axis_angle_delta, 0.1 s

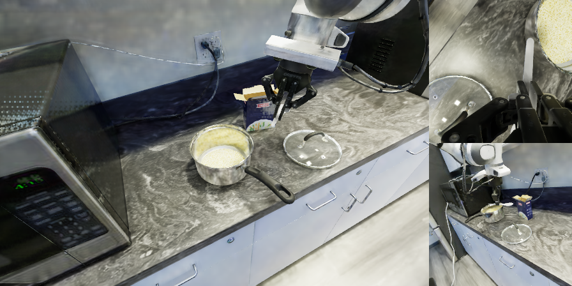R 655 129 166, -2 27 -96, 81 57 14, 10. Camera 326 453 483, 68 -29 -67, -46 -89 -8

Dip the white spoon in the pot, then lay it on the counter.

position: -4.5 -8.5 -1.6; rotation: -0.25 -0.17 0.95 24.3; gripper: 0.0
